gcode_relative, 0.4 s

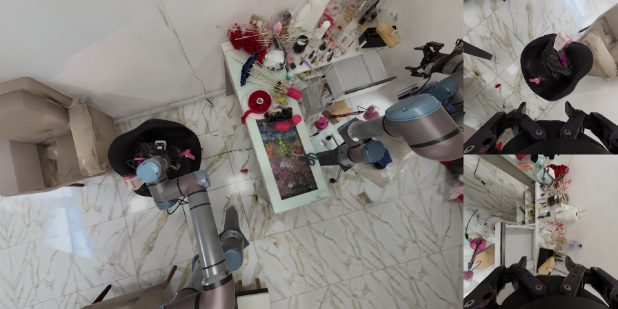R 297 -903 299, 69 -23 -68, 65 -21 73, 87. L 616 455 247, 28 0 -96, 87 41 26, 88. Camera 361 221 1114, 8 -6 -99, -58 -81 0

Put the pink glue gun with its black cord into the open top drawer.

T1 G91 G1 X0.0 Y0.0 Z0.0 A0.0 B0.0 C0.0 S87.5
T2 G91 G1 X43.9 Y-12.1 Z-115.3 A3.9 B4.8 C-21.1 S87.6
